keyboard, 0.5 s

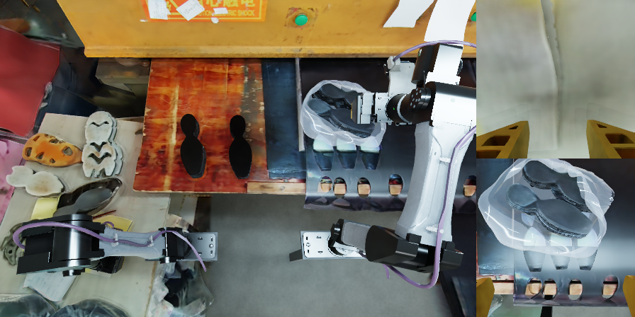R 319 618 350, 1 88 47, 100 -1 0, 93. L -431 1030 35, 2 100 0, 97 -2 -23, 36. Camera 1064, -2 94 35, 100 2 0

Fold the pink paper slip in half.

L> a1 f1 x1
